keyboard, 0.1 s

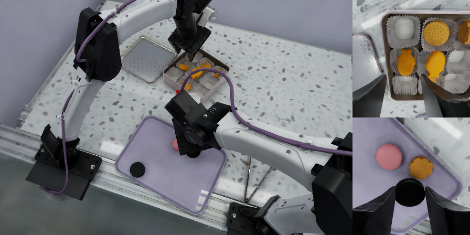R 48 653 235, -9 93 35, 97 1 23, 43. L 33 623 563, 21 94 26, 76 1 -65, 54. Camera 718, 0 89 45, 100 0 0

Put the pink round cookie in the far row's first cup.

R> d14 r8 w25 e1 x43 L> a21 f2 s26 e1
